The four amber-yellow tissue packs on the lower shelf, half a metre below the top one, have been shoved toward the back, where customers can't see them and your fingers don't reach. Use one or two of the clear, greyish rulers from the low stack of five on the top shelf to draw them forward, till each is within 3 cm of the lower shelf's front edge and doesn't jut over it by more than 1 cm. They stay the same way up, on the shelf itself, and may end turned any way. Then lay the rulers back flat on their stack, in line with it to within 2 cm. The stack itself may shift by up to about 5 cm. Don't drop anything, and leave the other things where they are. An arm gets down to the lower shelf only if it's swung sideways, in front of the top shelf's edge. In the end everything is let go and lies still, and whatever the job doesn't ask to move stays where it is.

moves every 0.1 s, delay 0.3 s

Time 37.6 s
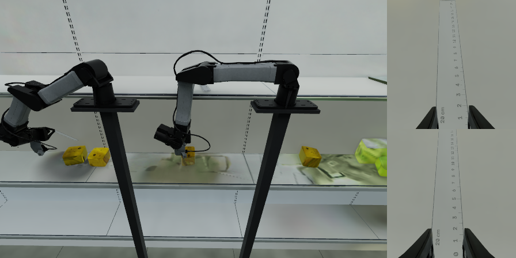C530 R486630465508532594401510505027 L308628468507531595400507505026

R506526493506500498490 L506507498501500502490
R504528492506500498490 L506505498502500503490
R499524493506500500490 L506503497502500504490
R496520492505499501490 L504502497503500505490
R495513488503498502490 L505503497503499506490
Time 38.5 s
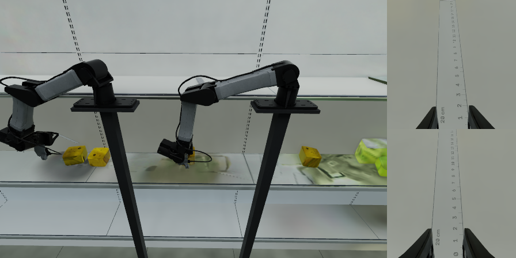C530 R490644463510524597401512508027 L313634467504529595400496505026

R493488468492497510490 L511509496505500505490
R487482464489498512490 L518516495504500504490
R484479460487498515490 L523521493504500502490
R484480458486499517490 L527527492504499501490
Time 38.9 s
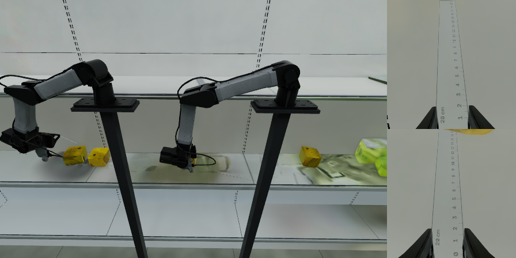C530 R495645456510525596402518506027 L313635467501527596401486505026

R488483456485499515490 L531533490504499500490
R491487463486500512490 L531531482501499493490
R493490469487500511490 L527524476498498489490
R492493480490501509490 L516511472497498491490
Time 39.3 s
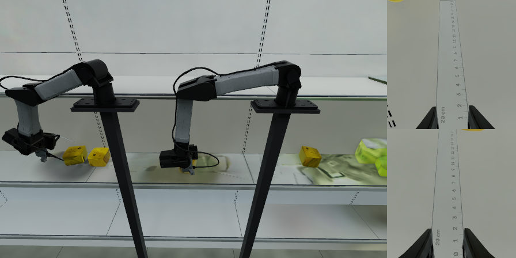C530 R494640445505534594401514501027 L314636467497523597405470504026

R491494487493501506490 L507502472496498495490
R489494491495501505490 L496494473495497498490
R489493491495500505490 L489489474494497502490
R487493491496500505490 L487489473494497501490
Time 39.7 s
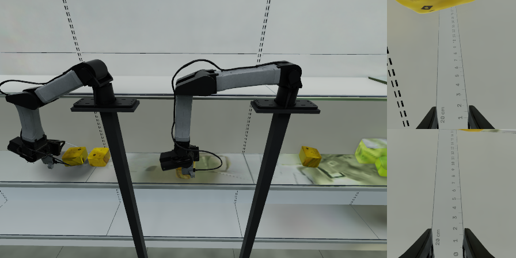C530 R495638438503541591400508500027 L322642461499525597402483504026

R487493492496499504490 L489491472493497500490
R488493493496499504490 L490494471492497500490
R493495495498500502490 L488494470491497500490
R497498498 L486493469491497499490
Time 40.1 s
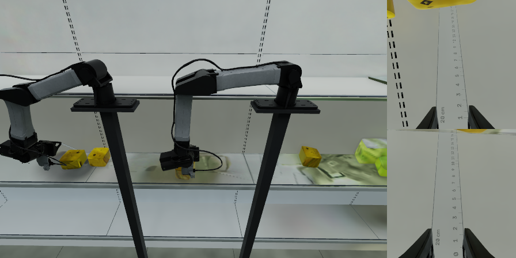C530 R495638438503543590400507500027 L320639455499530595401490502026

L483493467491497500490
L482493471491498502490
L484494476492498503490
L487496484494499504490
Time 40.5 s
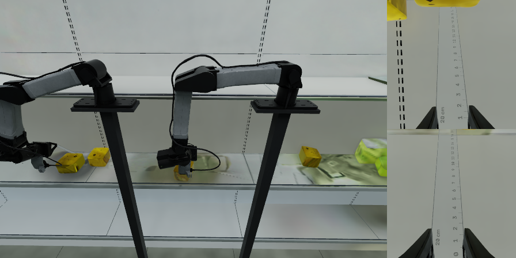C530 R492637436502545589400504500027 L320637447500536593400499500026

L490497489496499504490
L492498491497499503490
R502501501 L492498492498499502490
R503502501 L492498492498499502490
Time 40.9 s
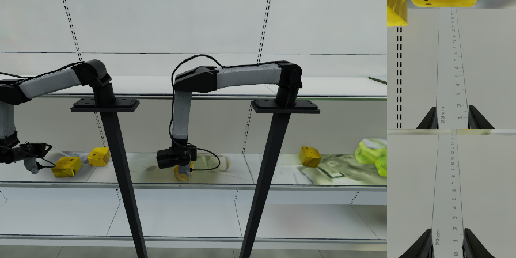C530 R492637436502545589400504500027 L318636442499541591400500499026

R503502501 L492498492498499502490
R503501501 L495499493
R503501501 L497499496
R502501501 L497499498
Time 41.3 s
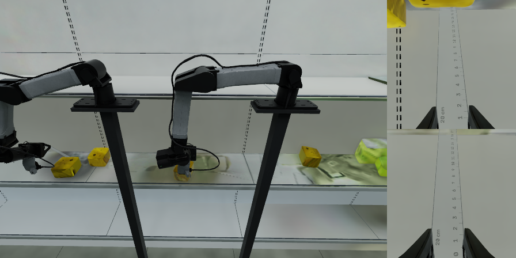C530 R492636436502545589400503500027 L317636442499542591400498499026

R503501500 L498498500
R503501501 L498498500
R502501501
R502501500
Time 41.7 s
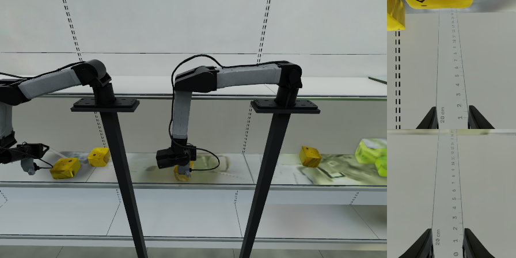C530 R492636436502545589400503500027 L316636440498543590400498499026

R502501501
R502489501 L500499498
R502477502 L500499495
R501464496500500500490 L500500493
R490451489499500504490 L500501492
R484441474496504510490 L502503495
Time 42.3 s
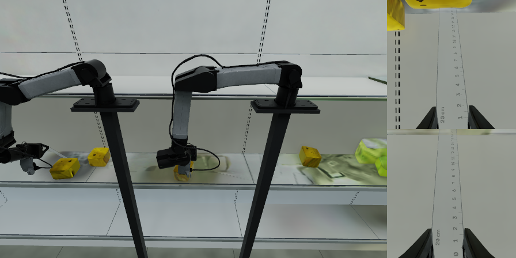C530 R494636436503545589400505500027 L316636440498543590400498499026

R487439461494508513490 L504506498
R492433458490516520490 L506503501
R497428461486524525490 L507500502
R502422468484530529490 L508492502
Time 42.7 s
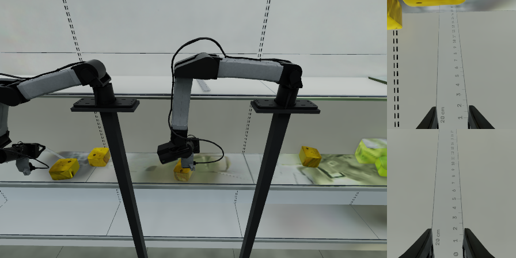C530 R495622432505545589401510501027 L314634438497543590400496499026

R505420471483532531490 L508485503
R512421474482533530490 L506479504
R518423475481533527490 L505476505
R522424477480533526490 L513485512503500497490
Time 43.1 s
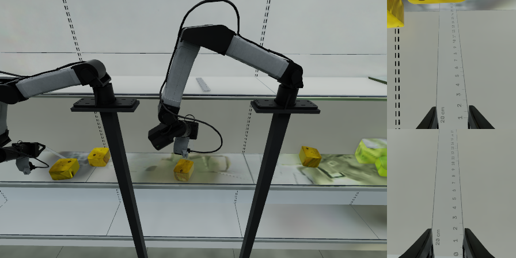C530 R495598422514555582402495520027 L315632437498544590400497499026

R525425479480533526490 L521494519504500496490
R529425482480534526490 L532504526506500493490
R532426485480535525490 L540507533508501490490
R536428488479535526490 L544505537509502489490
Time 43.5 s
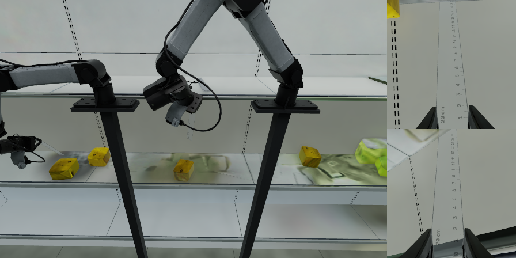C530 R499570415520572567417477550027 L313624437495544590400493498026

R539431488479535526490 L544501535509502489490
R542435491479535526490 L543497532508501489490
R543440493480535525490 L542495530508501489490
R545449499481536524490 L545493528507502488490
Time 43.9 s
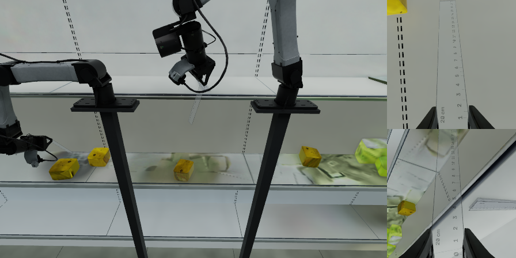C530 R509543412517587546445470578027 L323627445497541591400494499026

R545456503483536523490 L548494526507503488490
R545468511486537521490 L548495523506503489490
R545478517488538519490 L547496521504503489490
R545490522490539515490 L543497518503503489490
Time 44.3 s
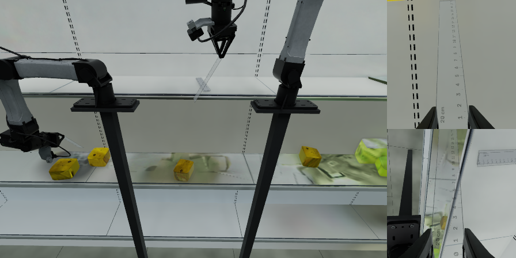C530 R523522413504596526485474595027 L333627453499537593400496500026

R545497523492539513490 L539498516503502490490
R546503522494539510490 L532498514502502492490
R546505520495538508490 L529499512502502491490
R546506518495538507490 L524500510501502492490
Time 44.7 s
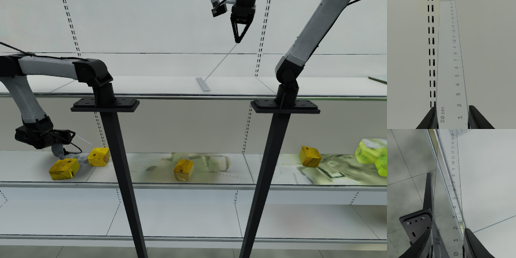C530 R538513423493598520532483593027 L343626458502535594400498502026

R546507516496537506490 L519500508501502493490
R546507511497536505490 L518501506501501493490
R545507508497535505490 L516500505501501495490
R545506505498535505490 L516501504501501494490
